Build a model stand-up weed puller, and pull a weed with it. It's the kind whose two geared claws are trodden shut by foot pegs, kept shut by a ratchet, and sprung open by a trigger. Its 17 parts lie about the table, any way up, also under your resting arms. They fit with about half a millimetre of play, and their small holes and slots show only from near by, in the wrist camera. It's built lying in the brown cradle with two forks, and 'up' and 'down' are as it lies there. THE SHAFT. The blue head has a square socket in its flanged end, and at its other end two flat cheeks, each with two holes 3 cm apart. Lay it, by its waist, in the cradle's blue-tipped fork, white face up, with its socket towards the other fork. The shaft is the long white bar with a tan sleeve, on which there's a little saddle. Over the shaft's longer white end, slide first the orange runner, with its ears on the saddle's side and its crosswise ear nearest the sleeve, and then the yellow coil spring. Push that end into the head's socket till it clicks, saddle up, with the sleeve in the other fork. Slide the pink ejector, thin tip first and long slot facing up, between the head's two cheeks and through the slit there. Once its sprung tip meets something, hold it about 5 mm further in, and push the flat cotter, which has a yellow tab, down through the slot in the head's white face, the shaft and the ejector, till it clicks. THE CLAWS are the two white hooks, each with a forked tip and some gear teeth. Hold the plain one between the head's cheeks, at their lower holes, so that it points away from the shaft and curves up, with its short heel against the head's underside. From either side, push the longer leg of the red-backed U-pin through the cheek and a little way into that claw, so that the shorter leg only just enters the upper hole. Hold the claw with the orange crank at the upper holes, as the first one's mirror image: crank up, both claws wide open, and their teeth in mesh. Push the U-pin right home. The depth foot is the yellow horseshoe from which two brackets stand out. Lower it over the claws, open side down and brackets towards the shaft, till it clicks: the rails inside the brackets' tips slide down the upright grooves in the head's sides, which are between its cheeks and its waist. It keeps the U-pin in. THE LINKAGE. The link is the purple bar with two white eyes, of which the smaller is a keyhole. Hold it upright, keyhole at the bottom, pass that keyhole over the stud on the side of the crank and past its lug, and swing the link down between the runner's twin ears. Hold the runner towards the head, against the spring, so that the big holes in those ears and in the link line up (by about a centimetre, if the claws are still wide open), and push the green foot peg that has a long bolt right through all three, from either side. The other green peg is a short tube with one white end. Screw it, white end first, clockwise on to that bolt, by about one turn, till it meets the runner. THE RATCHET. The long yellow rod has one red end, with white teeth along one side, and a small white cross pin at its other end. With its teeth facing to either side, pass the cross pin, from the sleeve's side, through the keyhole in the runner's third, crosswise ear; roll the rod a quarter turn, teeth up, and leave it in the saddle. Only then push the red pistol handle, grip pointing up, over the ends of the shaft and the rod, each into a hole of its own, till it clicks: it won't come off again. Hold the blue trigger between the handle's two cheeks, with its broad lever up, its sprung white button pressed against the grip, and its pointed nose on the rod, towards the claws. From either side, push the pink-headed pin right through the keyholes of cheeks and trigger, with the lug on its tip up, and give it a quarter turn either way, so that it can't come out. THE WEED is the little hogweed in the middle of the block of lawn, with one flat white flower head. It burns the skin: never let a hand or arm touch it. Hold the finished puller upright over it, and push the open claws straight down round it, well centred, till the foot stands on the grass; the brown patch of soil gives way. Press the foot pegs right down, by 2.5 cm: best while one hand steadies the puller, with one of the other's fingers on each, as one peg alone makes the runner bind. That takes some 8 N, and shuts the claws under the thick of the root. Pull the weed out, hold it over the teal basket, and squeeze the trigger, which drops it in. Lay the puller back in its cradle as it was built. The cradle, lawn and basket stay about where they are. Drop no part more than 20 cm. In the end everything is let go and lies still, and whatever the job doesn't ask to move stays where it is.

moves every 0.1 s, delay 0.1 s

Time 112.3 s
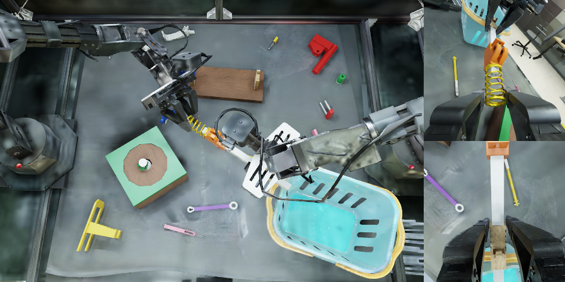C572 R517682295477595522556495583018 L488684317551545427553550568023

L506500496
L506500496
L507499496
L507500497
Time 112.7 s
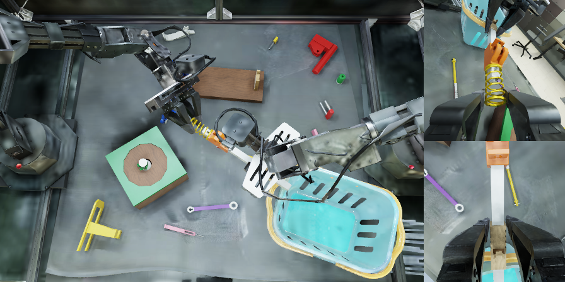C572 R517682295477595522556495583018 L490684315551545427553550569023

L507500496
L507500497
L506499496
L507499497
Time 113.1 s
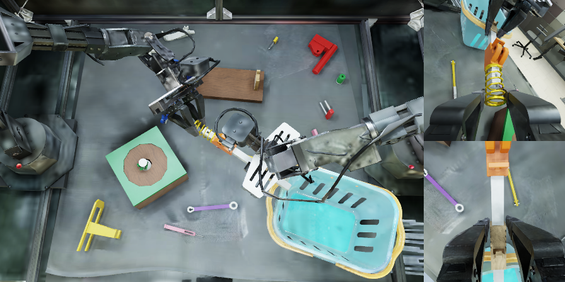C572 R517682295477595522556495583018 L492684314551545427553550569023

L507499496
L506500496
L507500496
L507499496
